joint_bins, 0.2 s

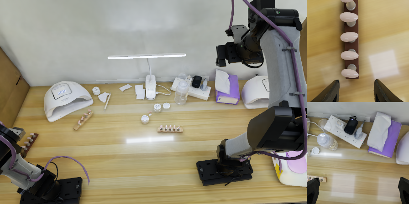R joints -13 73 91 -80 -6 -11, 269 -351 316, 47 0 -88, 0 -100 0, 90. L joints 60 80 34 -38 20 79, 154 463 39, 33 -9 -94, -34 -94 -3, 38. Camera -222 -15 781, 60 -8 -79, -13 -99 0

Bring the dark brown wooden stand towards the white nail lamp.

128 128 128 128 128 128 255 127 131 125 135 127 127 107
